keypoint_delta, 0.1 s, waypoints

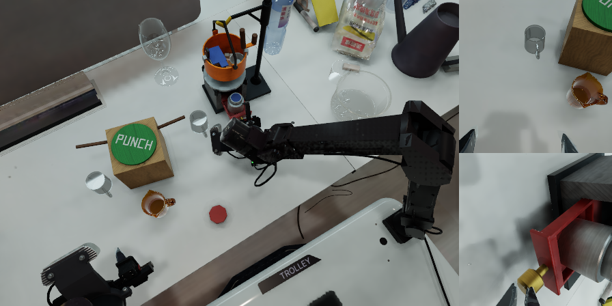R 49 727 368, -14 71 69, -12 -71 70, 0. L -227 564 11, -40 64 66, 86 0 52, 59. Camera 771, 0 93 37, 100 -1 0

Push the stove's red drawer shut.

R478500545504500500504500500 L500500500504501502497501497
